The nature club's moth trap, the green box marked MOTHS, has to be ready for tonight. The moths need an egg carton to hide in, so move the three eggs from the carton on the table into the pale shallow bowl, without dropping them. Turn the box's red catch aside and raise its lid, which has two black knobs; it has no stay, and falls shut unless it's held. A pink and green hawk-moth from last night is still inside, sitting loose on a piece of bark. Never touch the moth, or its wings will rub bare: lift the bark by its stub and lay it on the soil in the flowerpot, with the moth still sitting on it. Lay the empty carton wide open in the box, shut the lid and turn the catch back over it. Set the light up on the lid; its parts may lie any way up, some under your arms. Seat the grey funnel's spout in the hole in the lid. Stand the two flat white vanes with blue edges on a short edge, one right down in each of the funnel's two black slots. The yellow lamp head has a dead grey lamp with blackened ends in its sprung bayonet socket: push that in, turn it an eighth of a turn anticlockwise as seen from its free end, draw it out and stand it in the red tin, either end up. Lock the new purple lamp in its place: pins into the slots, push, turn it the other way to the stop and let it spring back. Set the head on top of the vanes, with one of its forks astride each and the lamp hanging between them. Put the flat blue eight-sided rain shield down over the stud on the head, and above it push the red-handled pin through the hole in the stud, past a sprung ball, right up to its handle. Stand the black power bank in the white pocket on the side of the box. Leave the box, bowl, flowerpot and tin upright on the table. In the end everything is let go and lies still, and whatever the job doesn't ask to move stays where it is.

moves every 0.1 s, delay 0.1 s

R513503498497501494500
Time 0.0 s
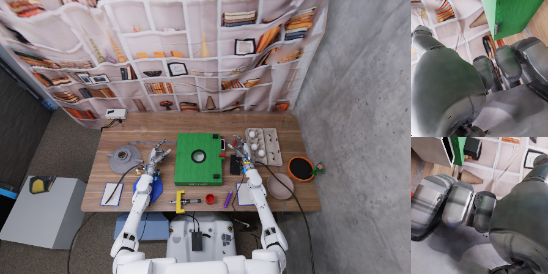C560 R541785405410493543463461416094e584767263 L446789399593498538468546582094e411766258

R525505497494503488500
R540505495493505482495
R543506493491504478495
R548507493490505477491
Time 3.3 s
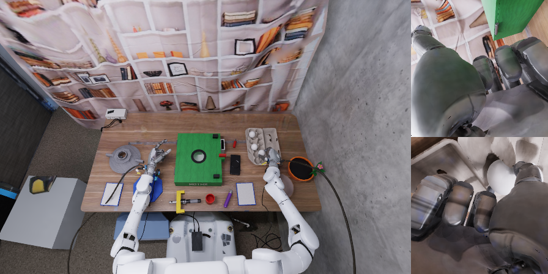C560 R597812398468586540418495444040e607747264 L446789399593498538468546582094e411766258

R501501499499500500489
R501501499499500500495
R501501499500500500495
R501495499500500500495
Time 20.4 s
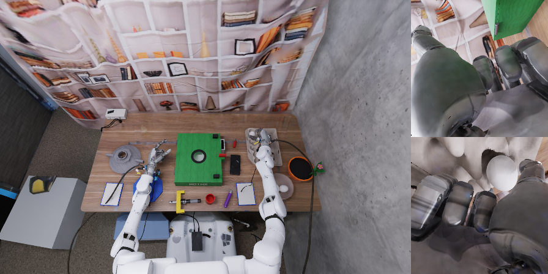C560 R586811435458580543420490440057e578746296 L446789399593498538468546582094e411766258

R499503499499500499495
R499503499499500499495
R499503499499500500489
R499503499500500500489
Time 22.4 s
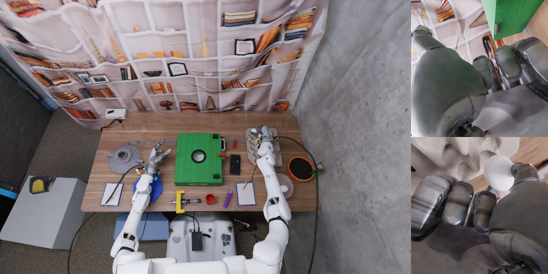C560 R586801435458580543420490441035e585747291 L446789399593498538468546582094e411766258

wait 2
R503490491502501501500
R506478482504502503500
R513477465505502503500
R515481452505502503500
R516488444503501502500
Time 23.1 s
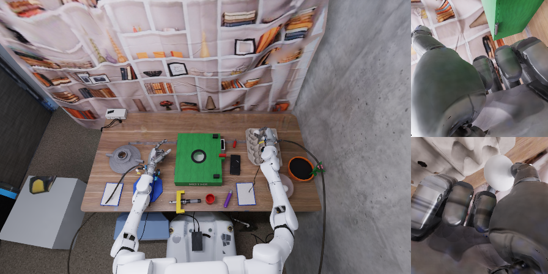C560 R591793423456575549419490442035e593751278 L446789399593498538468546582094e411766258

R515492442503501501500
R516495442
R516498441
R517499441501500500500
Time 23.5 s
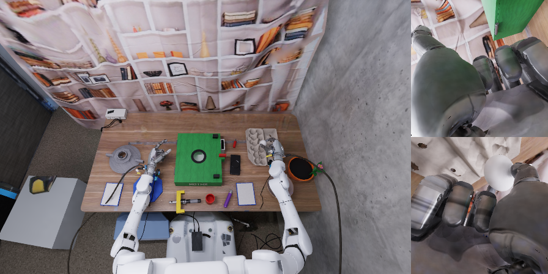C560 R597790400455573551419490443035e604753255 L446789399593498538468546582094e411766258

R518500440
R518504439
R518503440500501498500
R518505440
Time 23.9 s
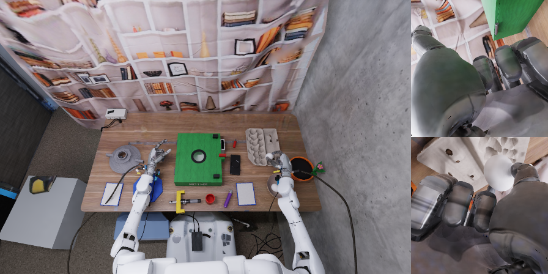C560 R604790378455573552419491442035e608751232 L446789399593498538468546582094e411766258

R516508440500500498500
R514518444498499495500
R511525448497498494500
R505532468497499496500
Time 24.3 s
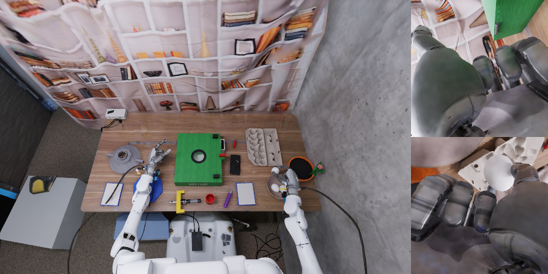C560 R610797355459576550419496441035e607747214 L446789399593498538468546582094e411766258

R503537486
R499531497
R499524499
R499514500
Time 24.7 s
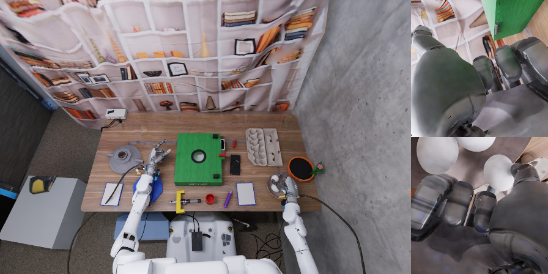C560 R610807353460577549419496441035e606747211 L446789399593498538468546582094e411766258

R500509500
R499505500
R499503500
R499502499500500500524
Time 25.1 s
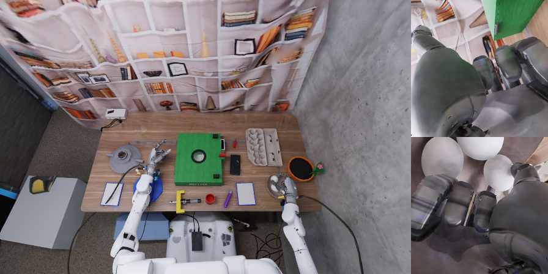C560 R610809353460577549419496441035e606748212 L446789399593498538468546582094e411766258

R499501499500500500524
R499501499500500500511
hold
hold
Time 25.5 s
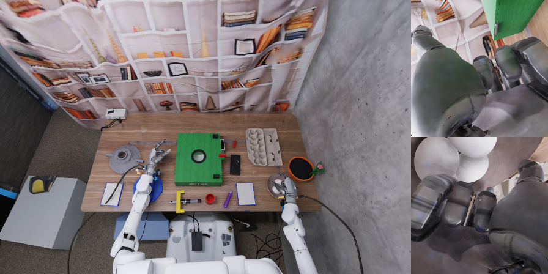C560 R610809353460577550419496441053e606748212 L446789399593498538468546582094e411766258

hold
hold
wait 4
R500490500
R500480500
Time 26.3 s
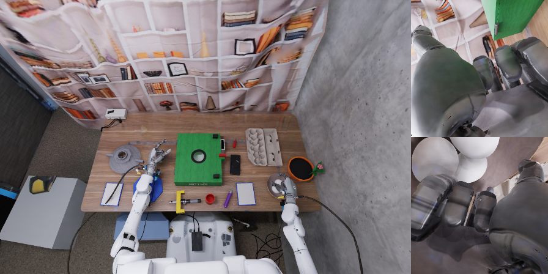C560 R610809353460577549419495441053e606748212 L446789399593498538468546582094e411766258

R495472506500498497500
R489469511499495495500
R474473523499489489500
R464479532499486484500
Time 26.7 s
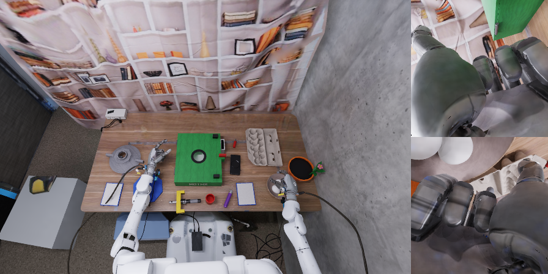C560 R605798357464581546423502436053e610744216 L446789399593498538468546582094e411766258

R454484535498484484500
R451485533497484485500
R451486531497484485495
R450486530498483485495
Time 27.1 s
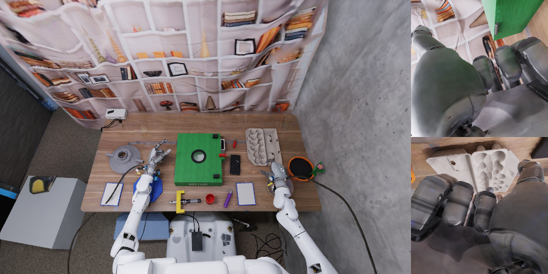C560 R587792369474590536442515420053e617737232 L446789399593498538468546582094e411766258

R449487527497483485495
R449488526496484485500
R447488525496485486500e495503548
R446488523496485487500e488512545
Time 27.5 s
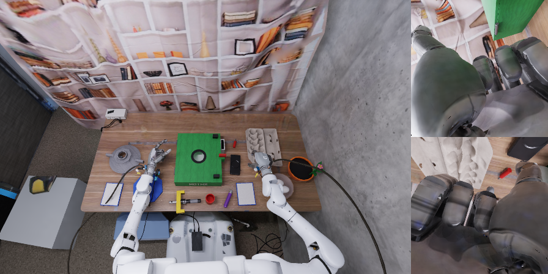C560 R564788380490596526469522408048e616733255 L446789399593498538468546582094e411766258

R442490521495485488495
R443491520495485487495
R443497519493486487495
R445502518491487486500
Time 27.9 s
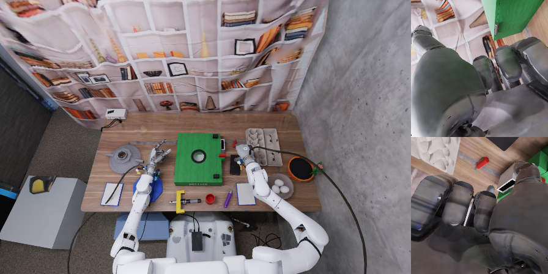C560 R544786385503598518489518402040e609738271 L446789399593498538468546582094e411766258

R458510515490490487500
R471517513490494489500
R489512508495498493500
R498503504
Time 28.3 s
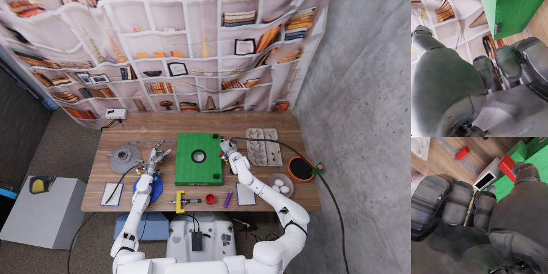C560 R530791389516598508502508400039e599740286 L446789399593498538468546582094e411766258

R503500502
R503500501
R502500501
R502500501
R502499501
R502499501
R502499501
R502499501
R502499501
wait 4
R501509501
R502518502
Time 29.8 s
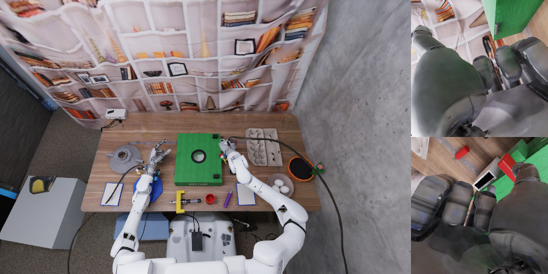C560 R532792390517598509501508400039e598740287 L446789399593498538468546582094e411766258

R500521499
R499518497
R498514498
R498513499
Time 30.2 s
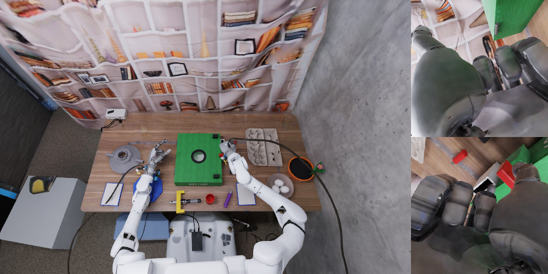C560 R532798390517598508501508400039e597741286 L446789399593498538468546582094e411766258

R497509498
R498504498
R498502499499500501495
R498501499500500501495
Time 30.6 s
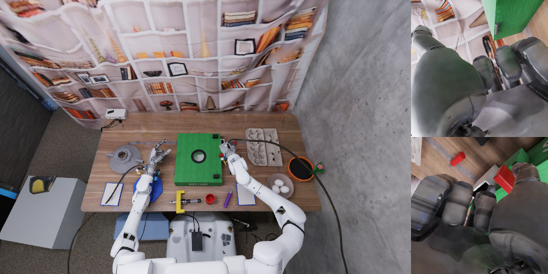C560 R532800390517598507501507400035e597742286 L446789399593498538468546582094e411766258

R498500500500500500489
R498500500500499500489
R498500500500499500489
R499500500500500500490
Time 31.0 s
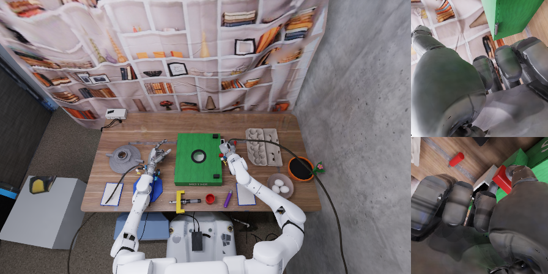C560 R532800390517598507501507400017e597742286 L446789399593498538468546582094e411766258

R499500500500500500492
R499499501501500500494
R500499501501500500495
R500499501501500500495
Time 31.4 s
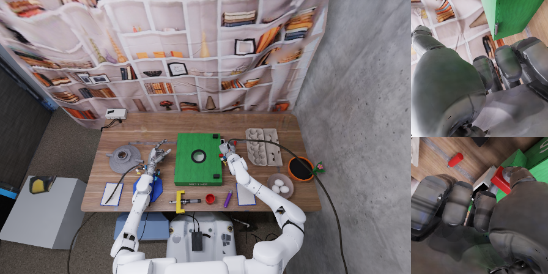C560 R532801390517598507501507400013e597742286 L446789399593498538468546582094e411766258

R500499501501493498505
R499499501501486496500
R500499501501480494500
R500499501502477492500
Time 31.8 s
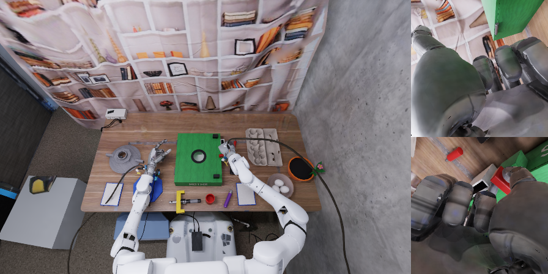C560 R532801390520597511519508402013e600739286 L446789399593498538468546582094e411766258

R500499500503475492500
R500499500503475492500
R500499500503475493500
R500499500504475493500
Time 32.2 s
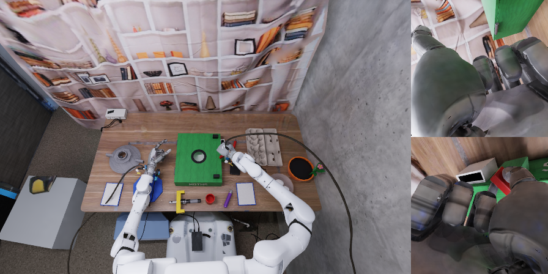C560 R532801390524594524553508416013e603732287 L446789399593498538468546582094e411766258

R500499500504475494500
R500499500504475494500
R501499500505475494500
R501499500506475495500
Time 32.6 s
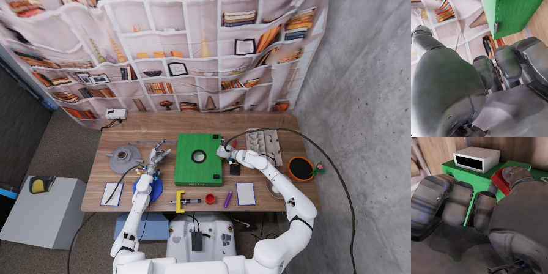C560 R532800390520589540581508442013e602727291 L446789399593498538468546582094e411766258

R501499499506476496500
R501499499506476497500
R501499500507476498500
R501499500507476498500
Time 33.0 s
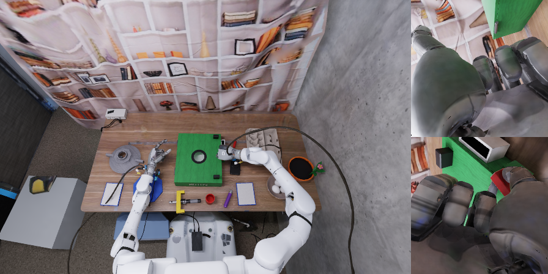C560 R531800390507583555597508476013e600723295 L446789399593498538468546582094e411766258

R502499500505480498500
R502499500504484499500
R502499501502491499500
R502499501
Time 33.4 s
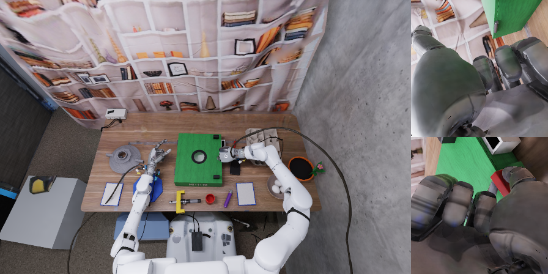C560 R531800389494580560600508500013e597721299 L446789399593498538468546582094e411766258

R502499501500500500526
R502499501501500500526
R502500501501500500513
hold
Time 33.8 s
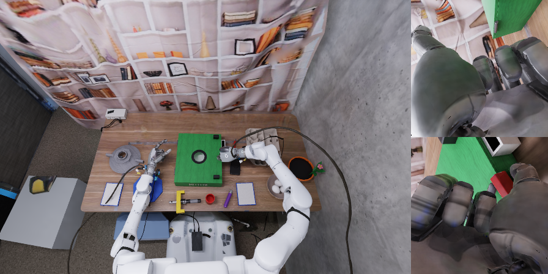C560 R532800390494579561600507499034e597721299 L446789399593498538468546582094e411766258

R499501499
R499501498
R499501498
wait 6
R500490500 L510497490501504506500
R500481500 L519494481502507512500
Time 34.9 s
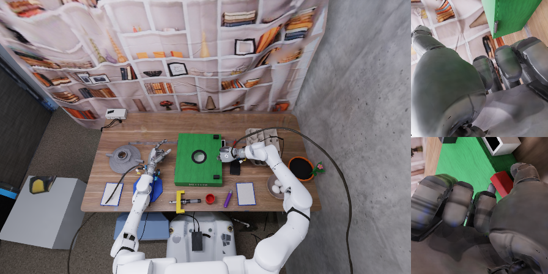C560 R532800389494580560600508500034e598720298 L448789397593501536467545583094e409766256

R500476502498507502500 L530491471503510516491
R500477503497513505500 L539491466503512518491
R501484501495518507500 L544491465504512518490
R502490499494521508500 L545491465504512517493
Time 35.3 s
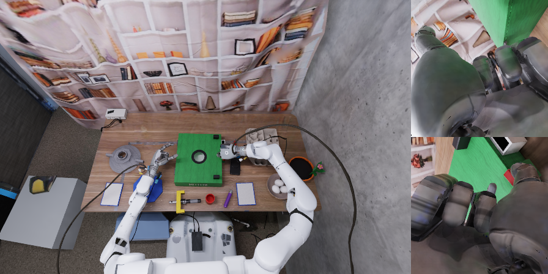C560 R532791390499582557597514482034e602719295 L461785386594524523470533589081e401763251

R502493499493522508500 L546493466503511516491
R503493500493523508500 L546494468504510516494
R503493500493523508500 L548495469504510515490
R503493499493522509500 L549496470503510514493
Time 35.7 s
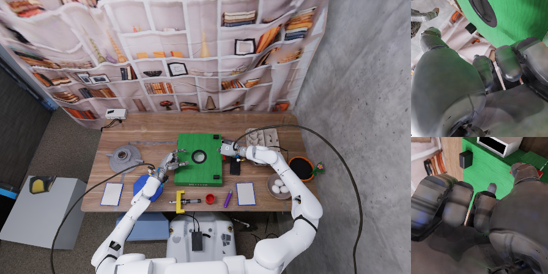C560 R533787391506588546583521448034e606722288 L479784374588546511476523594066e396759249

R502493499492522509500 L549496471504509513489
R503493500492522508500 L549497472504509513491
R503492500492522508500 L549501472504510513487
R503491500492522509500 L550501474504510513491
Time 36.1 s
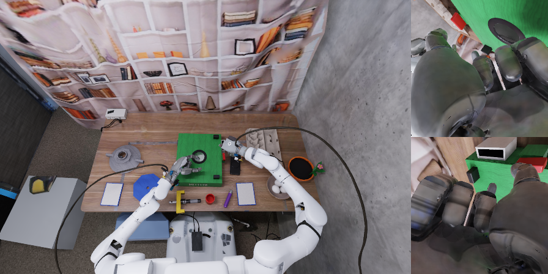C560 R535783392508594532558522421034e610724283 L498784364578563504484514598047e396759253

R503491500492522510500 L550505474505510513495
R504491500491521510500 L550508474505511513500
R504492501491521511500 L539515479505511512500
R503491502492521511500 L529518485505511511500
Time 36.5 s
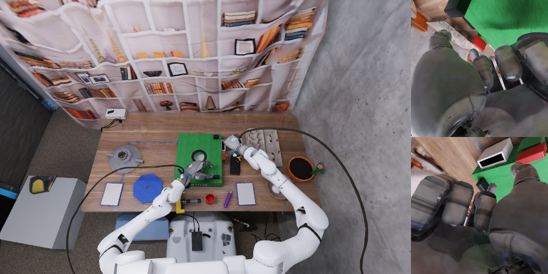C560 R538780392502598518526517405034e610726281 L516788356565576499496505600041e400760260

R501493500492521512500 L513514493503506507500
R501493500492521513500 L505504497501502502500
R500496500494517511500
R499497500496514510500
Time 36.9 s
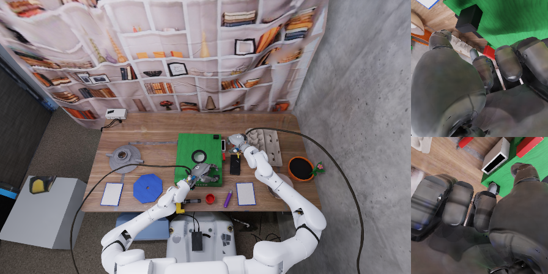C560 R539777393487599507492506400034e609729281 L519791354560580497501503600041e402760263

R498499499497507506500
R498499499
R498499500
hold
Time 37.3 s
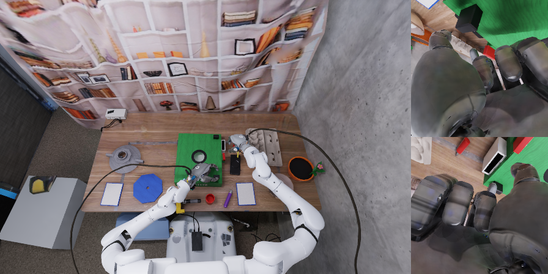C560 R539777392484599506489504401034e609730281 L519791354560580497501502600041e402760263

hold
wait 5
L500509499500501500500
L501518497500502500500
L500520497
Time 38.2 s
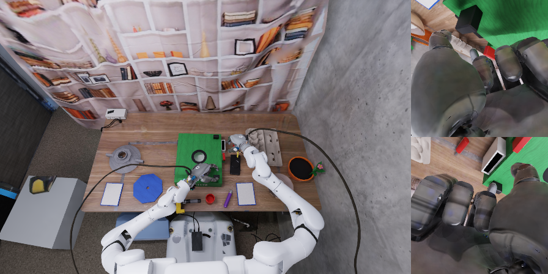C560 R538777392484599506489504401034e608730281 L520794354560580497503502600041e402760263

L500517497
L501513499
L501512499
L500507499
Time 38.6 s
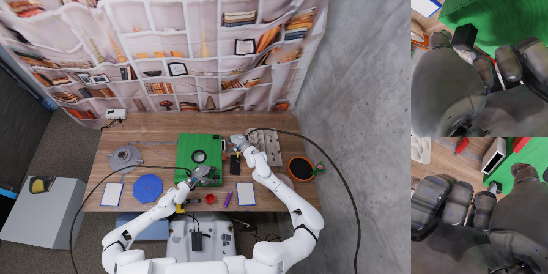C560 R538777392484599506489504401034e608730281 L519800354559580496503502600041e402760263

L500503498
L501500499499501499460
L501500499499501500460
L500501500500500500488
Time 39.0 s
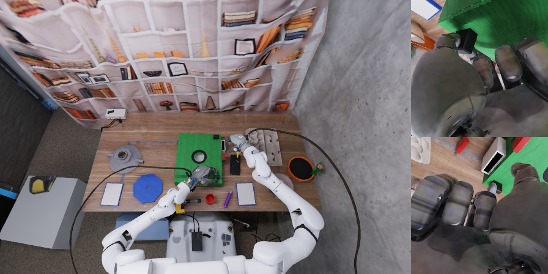C560 R538777392484599506489504401034e608730281 L520800353560580496504502600016e402761262

L500501500500500500488
L500501500500500500488
L500498500499500499490
L499495500499500497490
L497482500499500492490
L495473500499499488490
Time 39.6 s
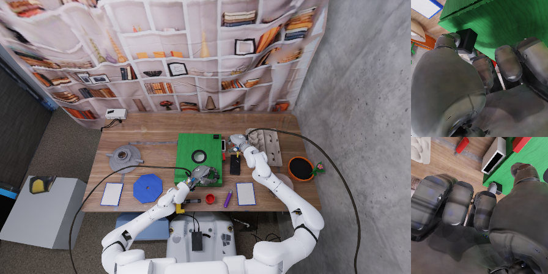C560 R538777392484599506489504401034e608730281 L519795353565576495504503600016e401760261

L491465501499499484490
L489461501499500482490
L485460501499500482490
L483461501499500482490
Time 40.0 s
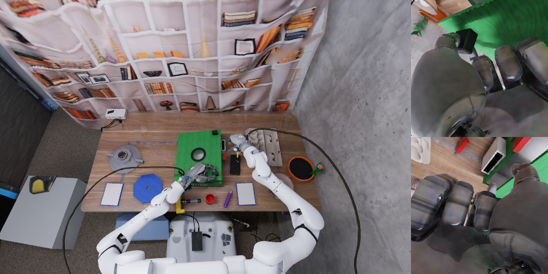C560 R538777392484599506489504401034e608730281 L515782353580560495505502600016e398759257

L480462501500500481490
L478464501500500481490
L475466501499500482490
L473467501499500482490
